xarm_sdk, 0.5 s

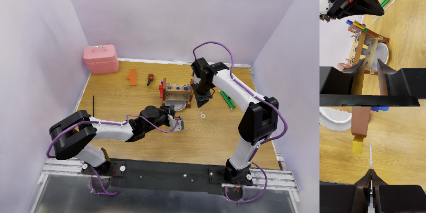R 312 -149 137, 19 4 -98, 23 -97 1, 2. L 265 -19 149, 59 -78 -20, -59 -25 -77, 26. Camera -171 36 843, 54 2 -84, 6 -100 2
right.set_servo_cartesian([312.1, -148.5, 137.2, 179.5, -11.2, 13.7])
right.set_gripper_position(23)
left.set_servo_cartesian([264.6, -19.1, 149.1, -104.7, -37.6, -133.9])
left.set_gripper_position(250)

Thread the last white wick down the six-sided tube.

right.set_servo_cartesian([309.0, -147.0, 144.3, 179.3, -11.0, 14.3])
right.set_gripper_position(0)
left.set_servo_cartesian([235.1, -66.3, 155.3, -94.9, -21.3, -141.1])
left.set_gripper_position(248)
